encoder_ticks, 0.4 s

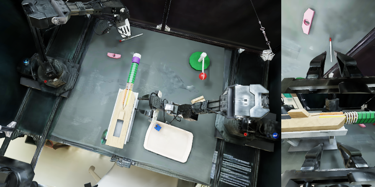R joints 6 24 44 7 -49 -2, -38 20 56, -2 94 -34, 100 2 -1, 44. L joints 49 21 10 0 59 -166, 318 186 49, 0 0 -100, 83 56 0, 28. Camera -204 -40 936, 24 7 -97, 26 -97 0
2119,2317,2552,2133,1488,2020,44,2609,2282,2162,2053,2715,159,28

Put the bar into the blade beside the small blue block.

2119,2317,2552,2133,1488,2020,44,2616,2284,2169,2056,2719,160,28
